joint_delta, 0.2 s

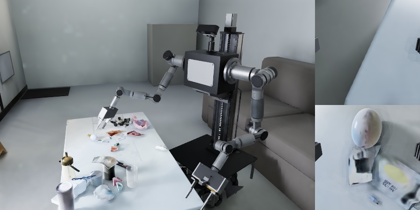R joints 129 -90 -54 -70 -17 72 27, 639 -529 98, 46 -22 -86, -81 -50 -31, 85. L joints -78 -90 103 -100 16 43 -22, 585 382 33, 73 -1 -69, 2 -100 4, 92. Torso joints 395. Base. Camera 1289 992 862, -58 -74 -34, -79 62 0

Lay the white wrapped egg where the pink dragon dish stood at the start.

R520508502553490465514501 B500500501
